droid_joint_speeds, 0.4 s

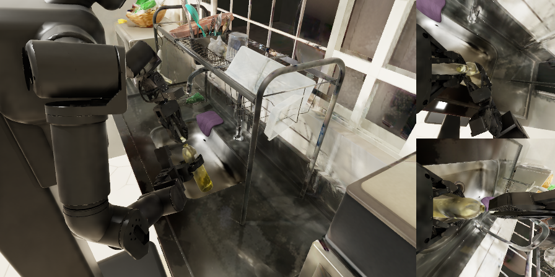R joints 6 -19 46 -81 23 -13 -9, 325 77 54, 70 66 -28, 70 -55 45, 57. L joints -8 52 -37 -148 21 78 -17, 288 108 151, 26 -38 -89, -91 -40 -10, 25. Camera 16 -685 768, 35 72 -59, 90 -44 0

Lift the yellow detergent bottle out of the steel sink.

[0.00, 0.00, 0.00, 0.00, 0.00, 0.00, 0.00, 0.83, -0.14, -0.01, -0.16, 0.13, 0.09, -0.05, 0.09, 1.00]
